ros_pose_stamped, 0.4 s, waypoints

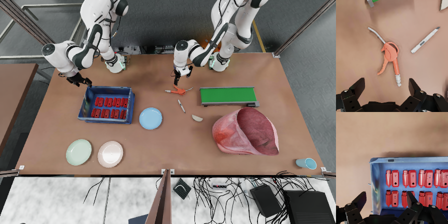R 356 -626 244, -2 -9 -100, 5 99 -9, 86. L 267 95 171, 0 0 -100, 94 -34 0, 90. Camera 869 24 1056, -34 -1 -94, 0 100 -2
right_pose: {position: {x: 0.3558, y: -0.6262, z: 0.2442}, orientation: {x: -0.024, y: -0.999, z: 0.046, w: 0.008}}
right_gripper: {position: 0.0864}
left_pose: {position: {x: 0.2669, y: 0.0952, z: 0.1715}, orientation: {x: 0.818, y: 0.575, z: 0.002, w: 0.001}}
left_gripper: {position: 0.0895}

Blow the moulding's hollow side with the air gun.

right_pose: {position: {x: 0.3529, y: -0.6344, z: 0.2594}, orientation: {x: -0.019, y: -0.997, z: 0.076, w: 0.013}}
right_gripper: {position: 0.0896}
left_gripper: {position: 0.0894}
